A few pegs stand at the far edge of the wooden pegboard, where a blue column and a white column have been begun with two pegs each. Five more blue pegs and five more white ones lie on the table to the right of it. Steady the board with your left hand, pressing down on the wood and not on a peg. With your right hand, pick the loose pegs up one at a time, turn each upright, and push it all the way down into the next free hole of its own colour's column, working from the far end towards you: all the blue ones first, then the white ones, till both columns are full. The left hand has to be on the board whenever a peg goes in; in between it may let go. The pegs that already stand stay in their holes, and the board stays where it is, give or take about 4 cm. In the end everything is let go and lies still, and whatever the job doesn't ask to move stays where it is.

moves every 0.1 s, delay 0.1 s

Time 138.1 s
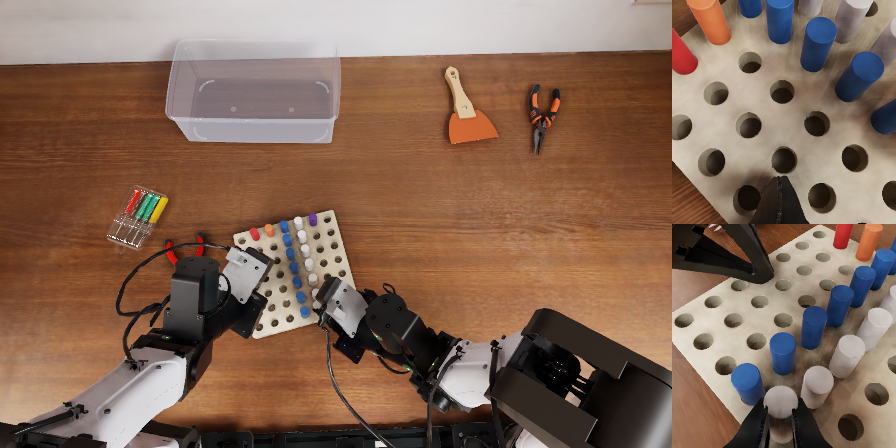C569 R492692283426554541549501587012 L469692295535577553584500445000

R503512498497500497490 L496510492496499502500
R503512498497500497490 L496510492496499502500
R503512498497500497490 L496509492496499502500
R503512498497500497490 L496509492496499502500
R503510498498500498490 L496510492496499502500
R503507498 L496510492496499502500
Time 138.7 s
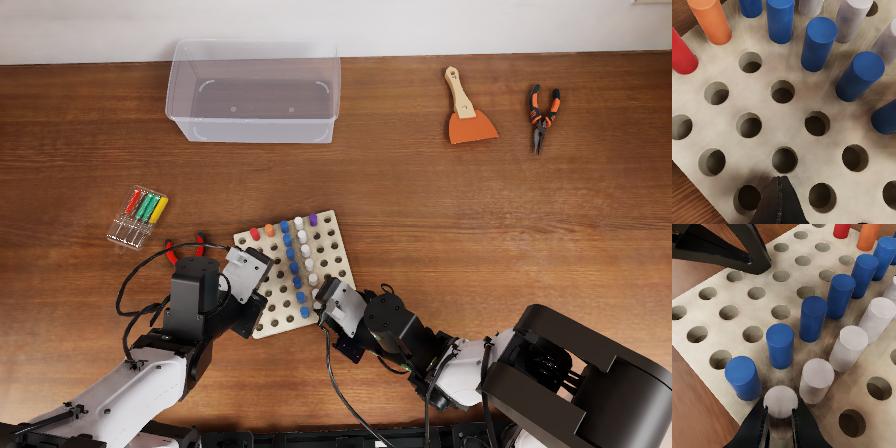C569 R493694283427555540549501587012 L469692295535577553584500445000

R503507498 L496510492496499502500
R504507498 L496509492496499502500
R504506498 L496509492496499502500
R504506497 L496510492496499502500
R504506497 L496509492496499502500
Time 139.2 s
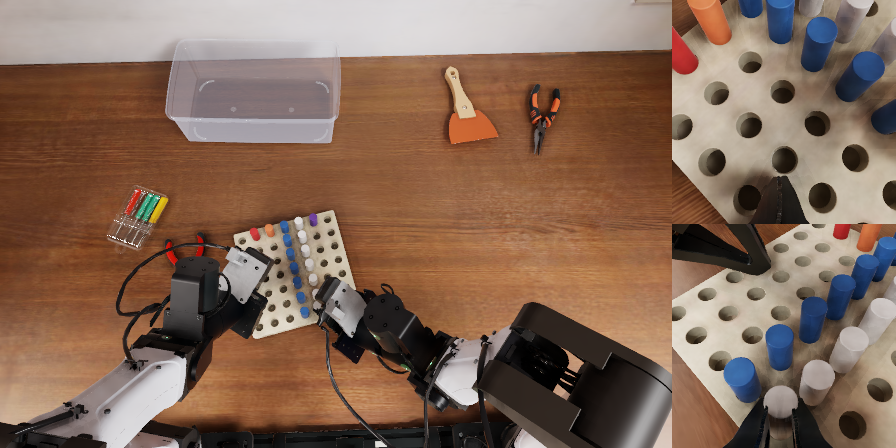C569 R492694283427555541549501587012 L469692295535577553584500445000

R504506498 L496510492496499502500
R504506498 L496510492496499502500
R503506497 L496510492496499502500
R503506497 L496509492496499502500
R503506497 L496509492496499502500
R502504498499500499514 L496510492496499502500
R501502500500500500514 L496510492496499502500
R503498498500500500510 L496510492496499502500
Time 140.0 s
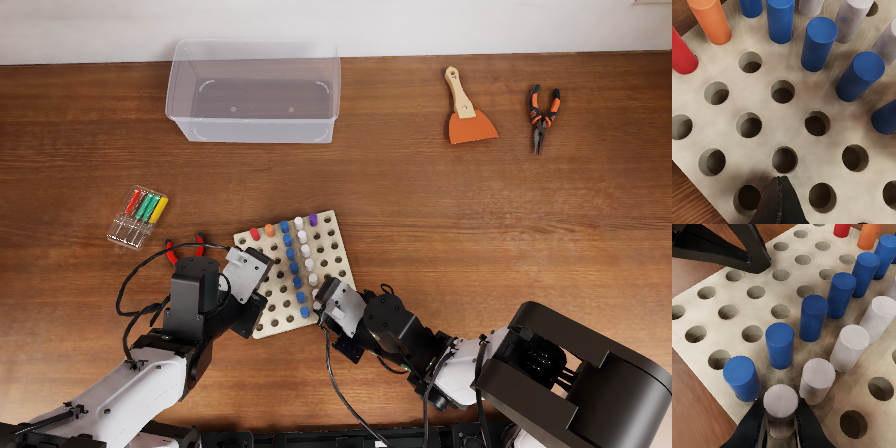C569 R493695283428556540550502587024 L469692295535577553584500445000

R502490498 L496510492496499502500
R507482495 L496509492496499502500
R511473493 L496509492496499502500
R514462493503500504500 L498504496498500501500
R512451495506499507500 L500499500500500500500
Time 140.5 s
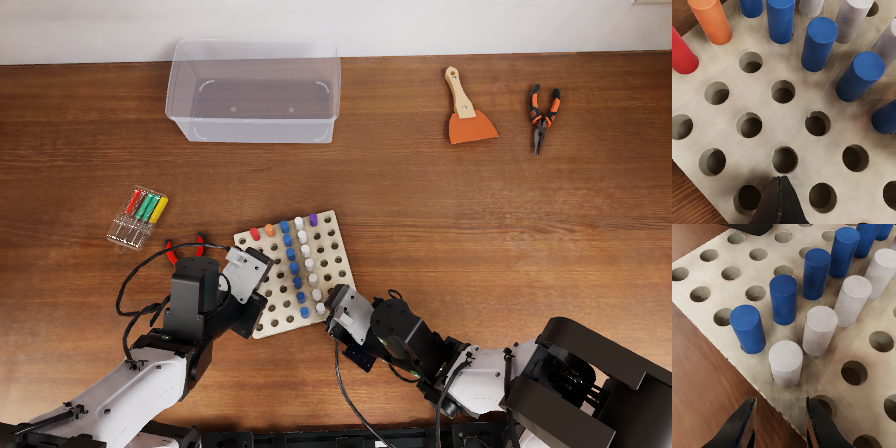C569 R500695278432563537550503587024 L469692295535577553584500445000

R512447495507499509500 L500494500502500500500
R514449494507499509500 L500489499503500500500
R517455491507498508540 L500481500505500499500
R516460491508498508540 L503476502507501498500
R509466495508498508540 L505474508509502496500
